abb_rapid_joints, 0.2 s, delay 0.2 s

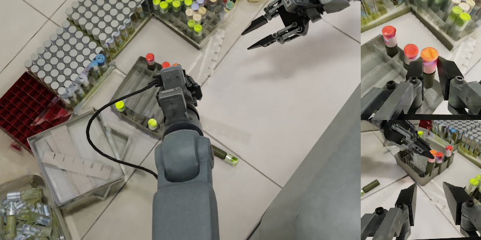R joints -63 18 -34 90 39 31 -15, 283 -236 170, 46 72 -52, 85 -53 0, 34. L joints 59 -71 24 -83 -29 16 -6, 377 -110 95, 52 -58 -62, -64 -75 17, 16. Camera 131 192 1108, 16 -21 -96, -79 -62 0
T_ROB_R: MoveAbsJ [-62.7,18.0,-34.2,89.6,38.7,31.1,-15.3], vmax, fine, tool0;
T_ROB_R: g_MoveTo 33.7;
T_ROB_L: MoveAbsJ [59.2,-70.7,24.5,-82.8,-28.5,16.5,-6.3], vmax, fine, tool0;
T_ROB_L: g_MoveTo 15.5;

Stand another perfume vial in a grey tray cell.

T_ROB_R: g_MoveTo 34.3;
T_ROB_L: MoveAbsJ [61.1,-70.9,26.6,-80.5,-23.8,9.3,-8.9], vmax, fine, tool0;
T_ROB_L: g_MoveTo 0.0;
